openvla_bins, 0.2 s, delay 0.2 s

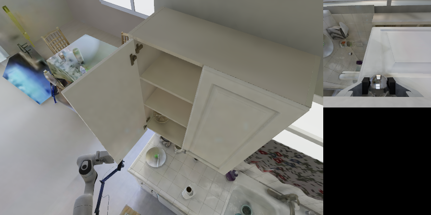R -347 382 1338, 99 -9 8, 2 -56 -83, 32. Camera 1843, 0 -55 -83

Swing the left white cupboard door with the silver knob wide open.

127 128 128 128 128 128 232
